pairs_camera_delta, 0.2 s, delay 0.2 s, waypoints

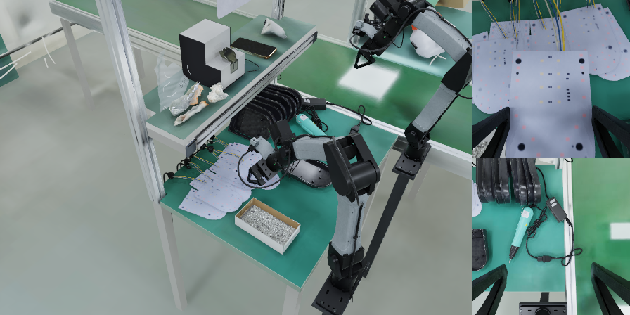R 450 -350 1442, -39 46 79, 57 -56 61, 98. L 76 49 1352, -48 34 81, 65 -48 59, 91. Camera 1059, 0 -72 -70

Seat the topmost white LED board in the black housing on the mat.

R: position x=+0 y=+0 z=+0 grip=+1 | L: position x=+52 y=-35 z=-5 rotation rx=+5.5 ry=-3.6 rz=+0.4 grip=-12
